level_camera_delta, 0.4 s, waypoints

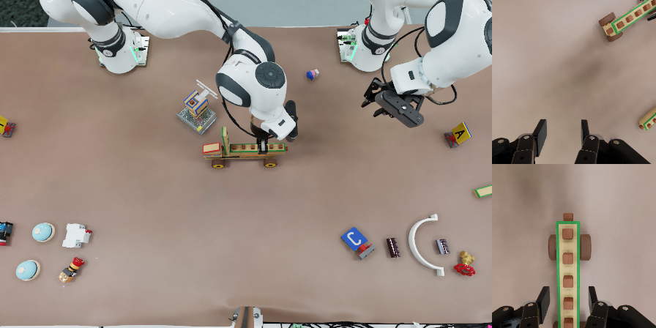R 32 897 408, -3 100 -2, 3 -2 -100, 48. L 356 760 458, -28 95 15, -80 -31 51, 42. Camera 1038, -2 94 35, 100 2 0

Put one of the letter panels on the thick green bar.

R506494502502500498500 L560520500498486491499
